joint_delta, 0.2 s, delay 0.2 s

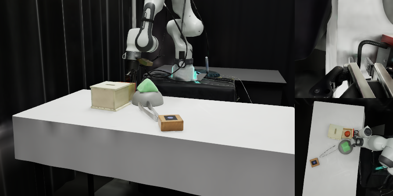R joints -22 16 -5 -154 61 178 1, 317 -240 38, 14 -6 -99, 99 3 14, 31. Camera 1807 382 390, -92 -32 -24, -33 94 0

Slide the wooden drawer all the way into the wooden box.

R473518530512535512465501
